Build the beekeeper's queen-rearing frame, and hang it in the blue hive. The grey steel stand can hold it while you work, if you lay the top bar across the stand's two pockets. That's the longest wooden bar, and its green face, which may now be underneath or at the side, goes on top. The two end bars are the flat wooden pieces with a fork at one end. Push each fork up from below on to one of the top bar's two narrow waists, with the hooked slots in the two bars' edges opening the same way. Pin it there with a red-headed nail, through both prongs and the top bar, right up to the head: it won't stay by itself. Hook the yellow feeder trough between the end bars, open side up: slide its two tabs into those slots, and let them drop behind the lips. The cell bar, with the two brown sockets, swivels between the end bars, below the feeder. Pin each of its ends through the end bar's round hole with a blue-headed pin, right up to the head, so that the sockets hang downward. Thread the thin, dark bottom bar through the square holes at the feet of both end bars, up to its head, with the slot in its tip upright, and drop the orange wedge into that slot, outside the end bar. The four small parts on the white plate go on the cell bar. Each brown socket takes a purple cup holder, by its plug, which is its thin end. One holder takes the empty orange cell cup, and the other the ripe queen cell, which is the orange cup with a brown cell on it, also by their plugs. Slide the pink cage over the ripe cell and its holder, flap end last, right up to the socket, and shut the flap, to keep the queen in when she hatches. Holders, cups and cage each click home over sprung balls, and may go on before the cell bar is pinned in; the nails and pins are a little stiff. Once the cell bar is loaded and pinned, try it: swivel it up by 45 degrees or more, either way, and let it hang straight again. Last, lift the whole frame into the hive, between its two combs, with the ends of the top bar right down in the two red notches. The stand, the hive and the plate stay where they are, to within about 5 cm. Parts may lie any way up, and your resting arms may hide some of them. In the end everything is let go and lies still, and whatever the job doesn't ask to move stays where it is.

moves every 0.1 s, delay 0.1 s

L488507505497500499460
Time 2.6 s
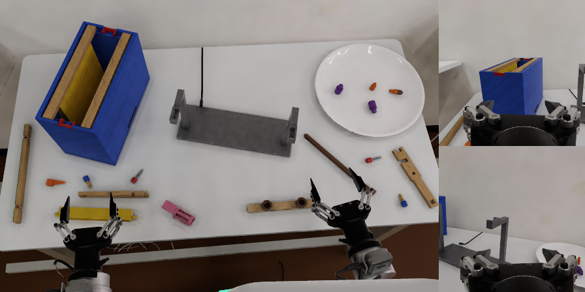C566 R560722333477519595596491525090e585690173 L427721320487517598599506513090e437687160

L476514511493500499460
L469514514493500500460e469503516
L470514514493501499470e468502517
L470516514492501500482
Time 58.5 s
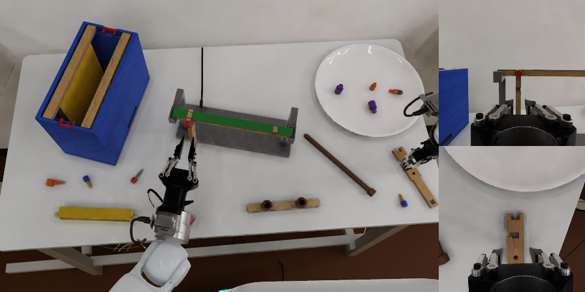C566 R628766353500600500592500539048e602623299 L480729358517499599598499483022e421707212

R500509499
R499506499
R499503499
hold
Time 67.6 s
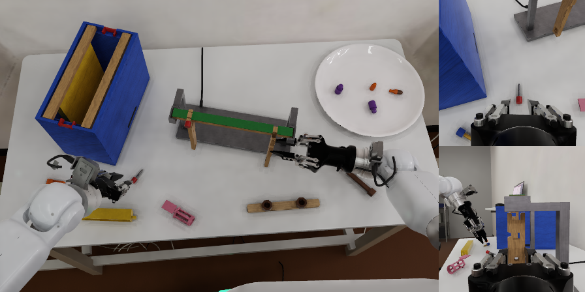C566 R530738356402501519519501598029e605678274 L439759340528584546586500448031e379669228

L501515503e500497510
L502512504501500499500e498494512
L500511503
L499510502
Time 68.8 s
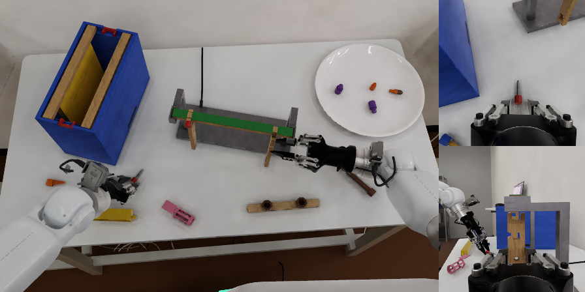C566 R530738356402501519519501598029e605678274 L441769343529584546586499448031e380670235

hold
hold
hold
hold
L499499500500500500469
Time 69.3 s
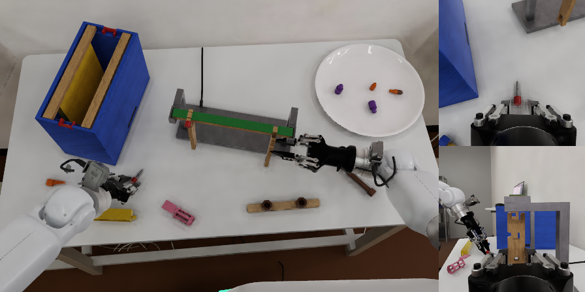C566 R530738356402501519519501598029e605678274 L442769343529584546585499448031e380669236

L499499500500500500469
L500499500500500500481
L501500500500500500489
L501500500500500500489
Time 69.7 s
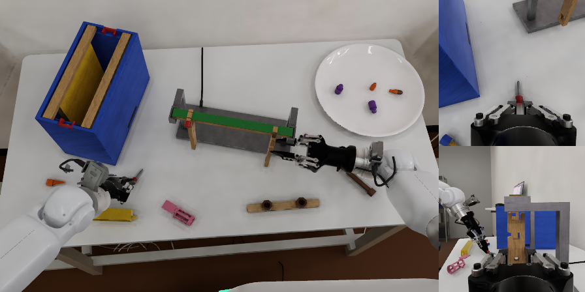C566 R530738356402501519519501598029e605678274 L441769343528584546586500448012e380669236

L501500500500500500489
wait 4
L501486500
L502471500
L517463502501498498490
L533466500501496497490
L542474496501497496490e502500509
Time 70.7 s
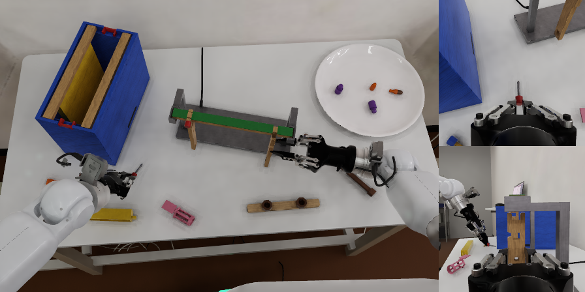C566 R530738356402501519519501598029e605678274 L444759343528584547587499451012e378667236

L539479496501497496490e502498512
L532482497501498497490
L534482497501498497490
L534482497500497497490
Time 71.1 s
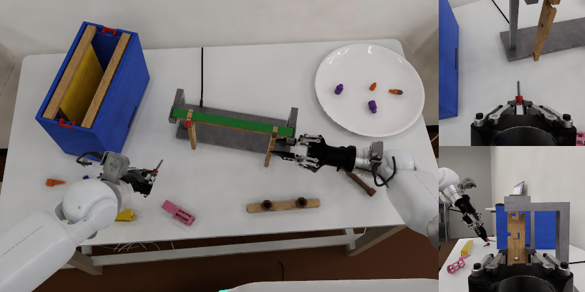C566 R530738356402501519519501598029e605678274 L459751342529582549590495456012e380668240

L535482497500497496490e507504515
L533482498501497496490e506500518
L532482498501497497490
L534482497500497497490
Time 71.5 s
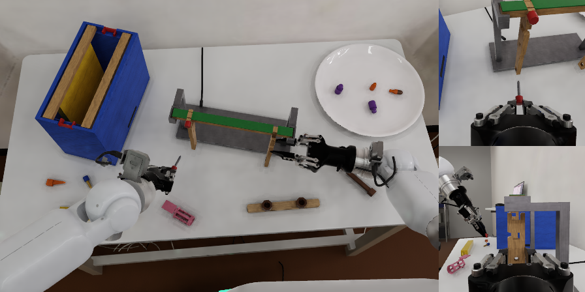C566 R530738356402501519519501598029e605678274 L472744342530581551592491461012e384671245

L534481498500497497490
L534480499501497496490e512502522
L533481498501497496490e510498525
L531482498501497498490
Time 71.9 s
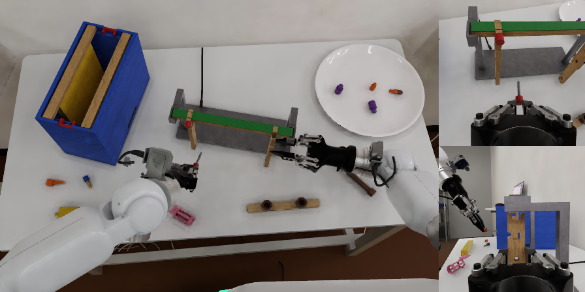C566 R530738356402501519519501598029e605678274 L485737341531579553593486466012e389676252

L534482497500497497490
L534482497500497496490e518503524
L532481499501497496490e517499526
L532482499501497497490
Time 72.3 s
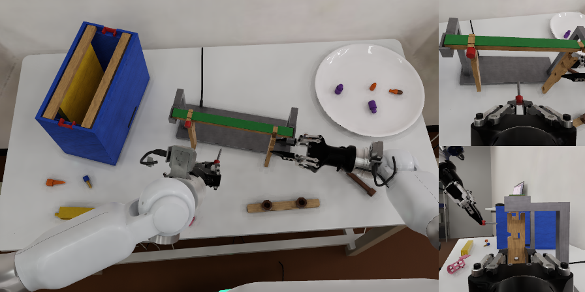C566 R530738356402501519519501598029e605678274 L498730341531578555594482471012e396679261

L533483497500497497490
L533483497500497497490
L532482499501496497490e526502523
L530484499501496497490e524498523
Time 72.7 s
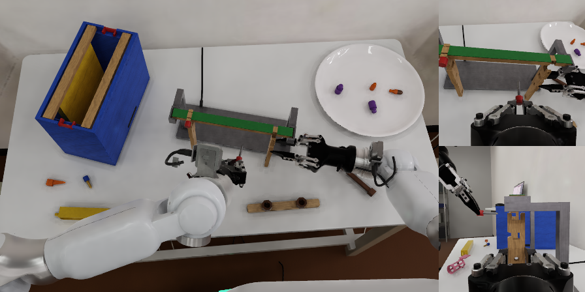C566 R530738356402501519519501598029e605678274 L511723340531576557595479476012e406682269

L518490500
L514493499500499499490
L513493501500498498490
L515493500
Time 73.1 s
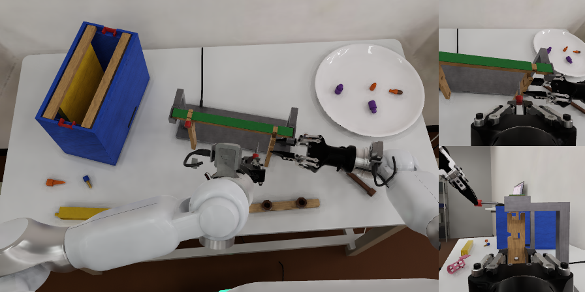C566 R530738356402501519519501598029e605678274 L520718339532575558595477478012e413681276

L510495501500498499490e510495511
L508495501e507493511
L507496501500499500490
L506498501
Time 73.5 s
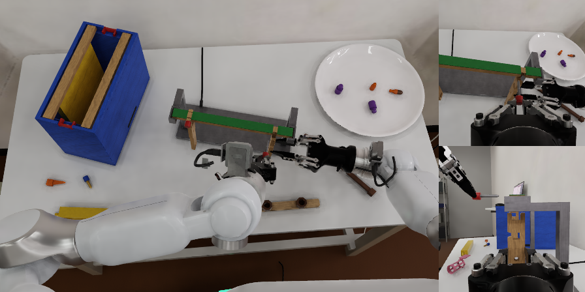C566 R530738356402501519519501598029e605678274 L524715339532574559595475480012e417681279

L506498501500499499490
L505497501
L505497501500498499490e504491510
L503499501e501490509
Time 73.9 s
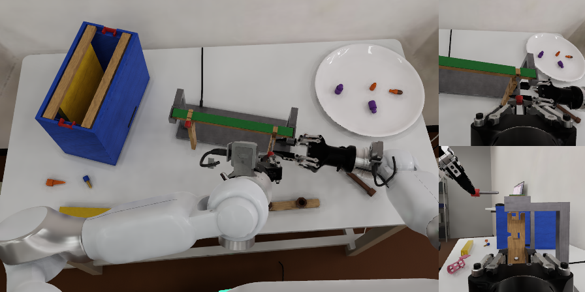C566 R530738356402501519519501598029e605678274 L527714339532574559595474481012e420681281

hold
hold
hold
hold
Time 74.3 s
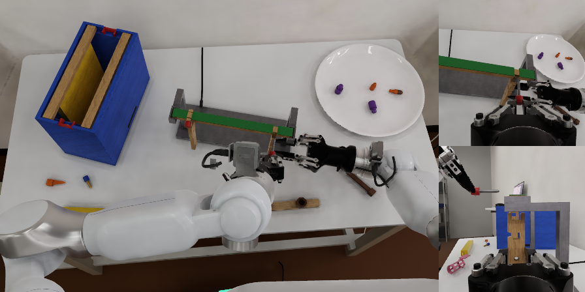C566 R530738356402501519519501598029e605678274 L527714339532574560595474482012e420679283

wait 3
R500497500
R499495501
R500494501
R501494501
R501494500
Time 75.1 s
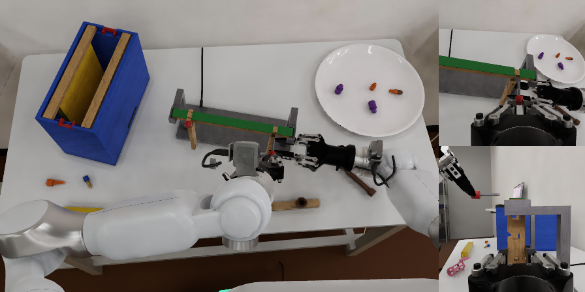C566 R530736356402500518518501598029e606677274 L527714340532574560595473482012e420679283

R501494500e504502494
R501496501e502503494
R502497502
hold
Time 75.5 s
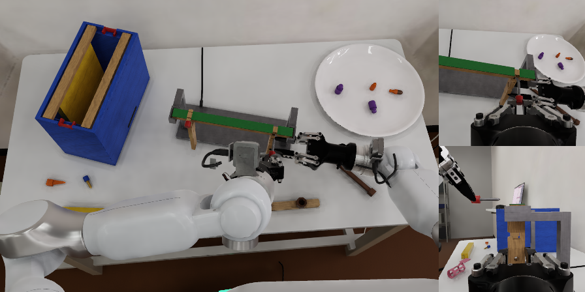C566 R530734356402501518518501598029e608677272 L527714340532574560595473482012e420679283

hold
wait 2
R502498501
R502496501
R501495501
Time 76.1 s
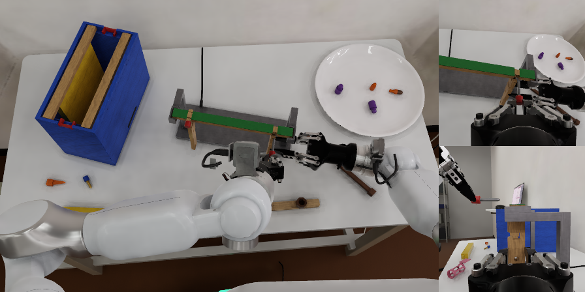C566 R530734356402501518518501598029e608677272 L527714340532574560595473482012e420679283

R501494500
R501496500
Re500503497
Re498504498
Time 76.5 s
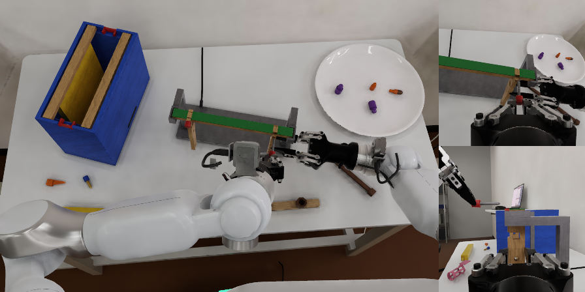C566 R530733356402501518518501598029e609677271 L527714340532574560595473482012e420679283

hold
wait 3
R499498501
R499496501
R499494501
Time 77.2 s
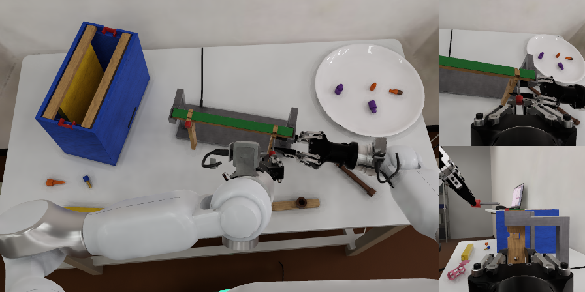C566 R530733356402501518518501598030e609677271 L527714340532574560595473482012e420679283

R500494501
R500497500
Re499503497
Re499504497
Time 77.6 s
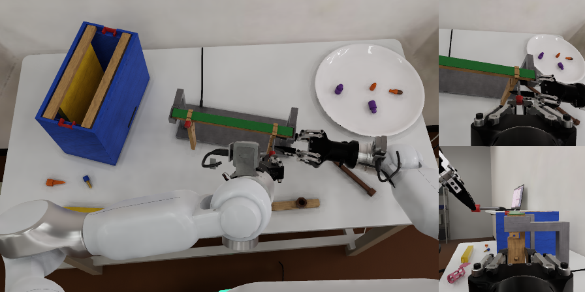C566 R530731356402501518518501598030e610677270 L527714340532574560595473482012e420679283

hold
hold
hold
hold
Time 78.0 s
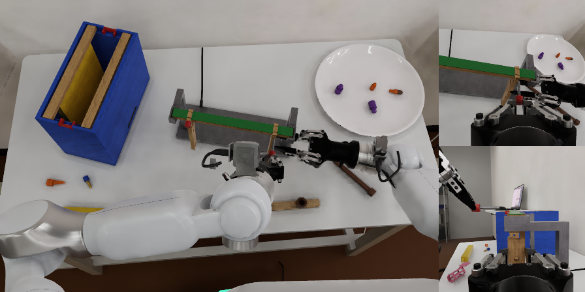C566 R530731356402501518519501598030e610677270 L527714340532574560595473482012e420679283

hold
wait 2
R500502500
R500503500
R500501500
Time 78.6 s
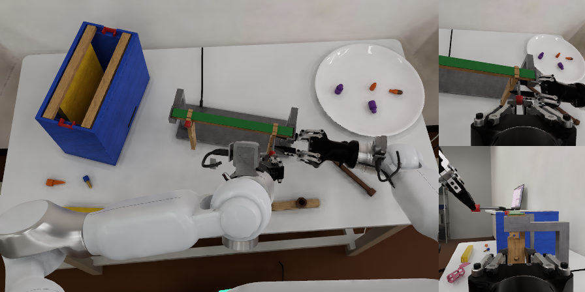C566 R530731356402501518518501598030e610677270 L527714340532574560595473482012e420679283

R500499500501500500490
hold
hold
hold
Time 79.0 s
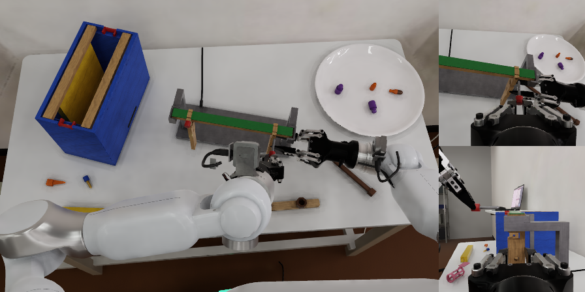C566 R530731356402500519519500598030e610678270 L527714340532574560595473482012e420679283

hold
L500503501
L500506502
L499508502
L498507502
L499506504501499500490e497493504
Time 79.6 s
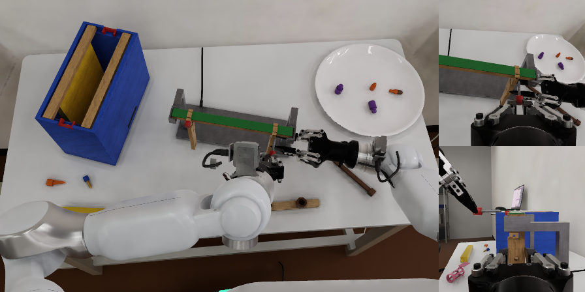C566 R530731356402500519519500598030e610678270 L528716340532574560595473482012e420679283

L500505505e497491506
L499503504
L499501503
hold
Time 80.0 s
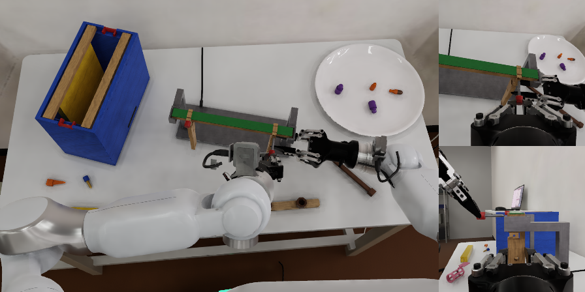C566 R530731356402500519519500598029e610678270 L528718342532573561595473483012e419677284

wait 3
L500501500
L501502501
L501501503
L501500505
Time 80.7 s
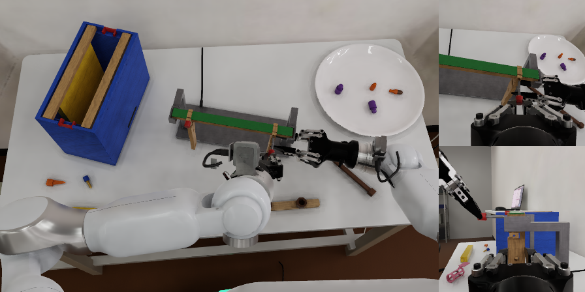C566 R530731356402500519519500598029e610678270 L528718342531573561595473483012e419676284

L502500506e501492507
L502500506e501490508
L500500506
L500500505
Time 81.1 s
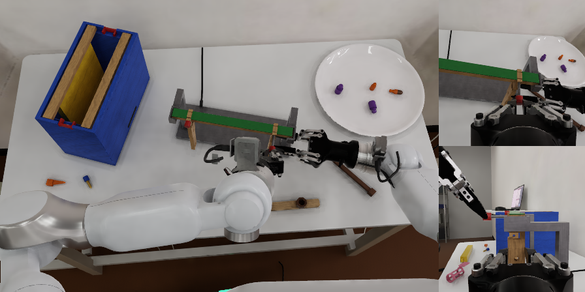C566 R530731356402500519519500598029e610678270 L528718345532573561595473483012e420674286

L500500504500500503490
L500500504501499507490
L500500504502499508490
L500500504502500508490e512486514
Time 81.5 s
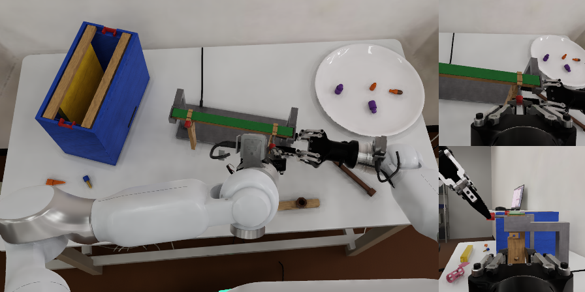C566 R530731356402500519519500598029e610678270 L528718346527574561596479483012e422673288

L500500504500501501490e500486509
L501500505499500495490
L500500503499499493490
L500499502498499493490
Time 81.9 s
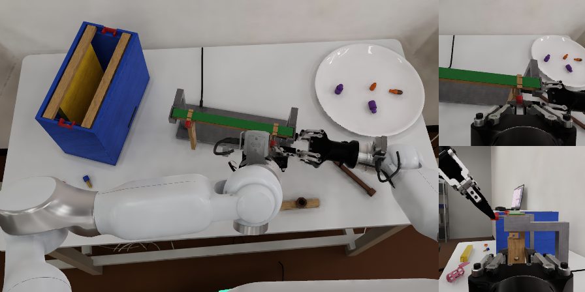C566 R530731356402500519519500598030e610678270 L529718348528574561596479482012e422670290

L500499502498500492490
L500499503498500492490
L500500502499500493490e487499494
L500500503499500493490e488500493
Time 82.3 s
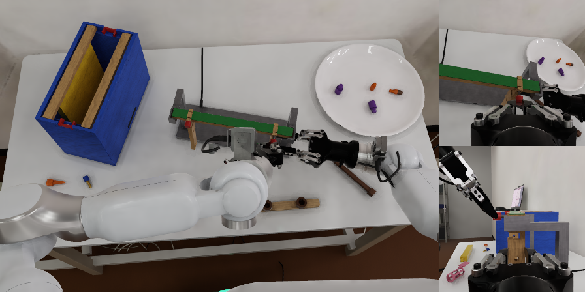C566 R530731356402500519519500598029e610678270 L529718349536572560593468483012e418671288

L499500502500500499490
L499499502501499505490
L500499503501500507490
L500500505502500507490
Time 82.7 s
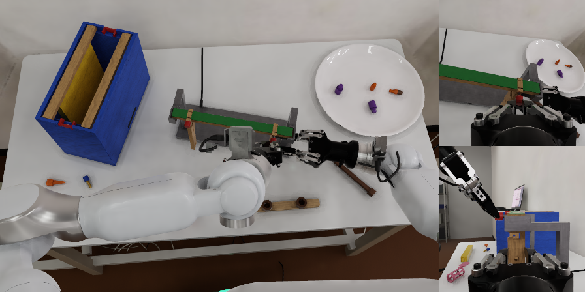C566 R530731356402500518518500598029e610678270 L529718349535572560593468483012e418670288

L500500505502500508490
L500500504502500508490
L500500504502500508490
L500500504502500508490
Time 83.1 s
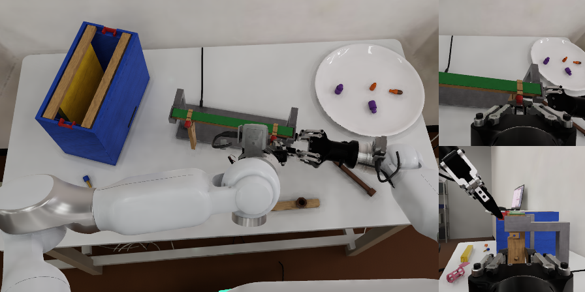C566 R530731356402500518518500598030e610678270 L529718350527574561596479482012e422668291

L500499504500500501490e502489507
L501499504499500495490e491491501
L500497504499500493490
L499494503500498492490
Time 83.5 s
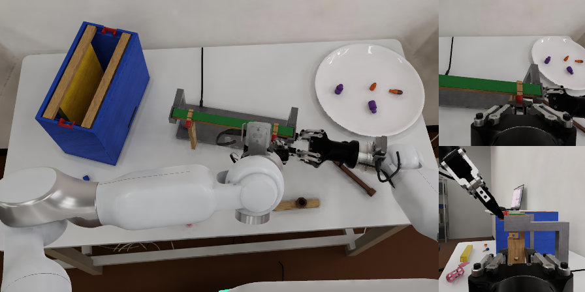C566 R530731356402500519519500598030e610678270 L529718351528575560596479482012e423666293

L498492502500498492490
L498493502500499493490
L500496503499501492490
L501499505498501492490
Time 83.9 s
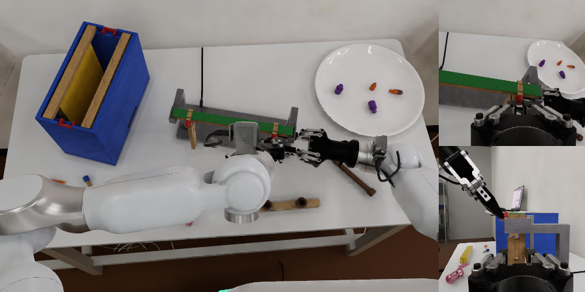C566 R530730356402500519519500598030e610677270 L529717351535572560593469483013e419667290

L500499505499500499490
L499497504502498505490
L498495504503498507490
L499496505503499507490
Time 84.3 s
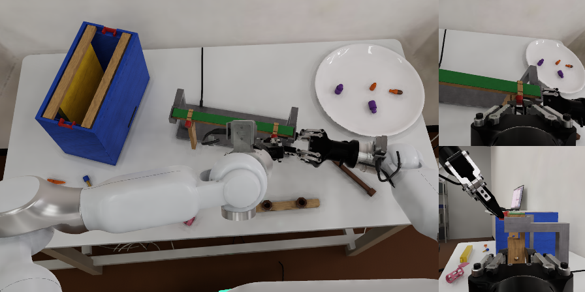C566 R530731356402500519519500598030e610677270 L530718351535573559594469483013e418667290

L500496505502500504490
L500498506
L500498506
L500497505
